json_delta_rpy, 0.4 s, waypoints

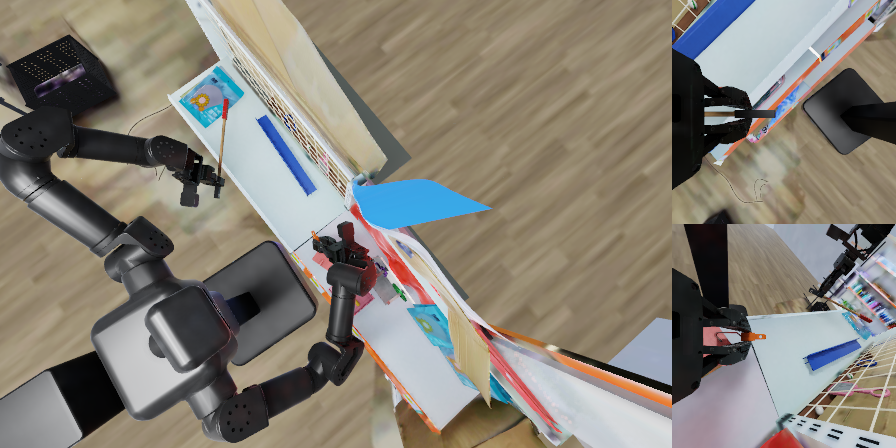R 393 42 87, -33 62 -71, 86 -11 -50, 17. L 185 449 87, 0 0 -100, -78 62 0, 16. Camera 418 -52 1194, 6 10 -99, 84 -55 0

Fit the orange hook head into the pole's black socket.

{"right": {"position": {"x": 0.0, "y": -0.7, "z": 0.6}, "grip": 0.00}, "left": {"position": {"x": 85.8, "y": -119.9, "z": -0.6}, "rotation": {"roll": -14.2, "pitch": -20.5, "yaw": 15.5}, "grip": 0.00}}
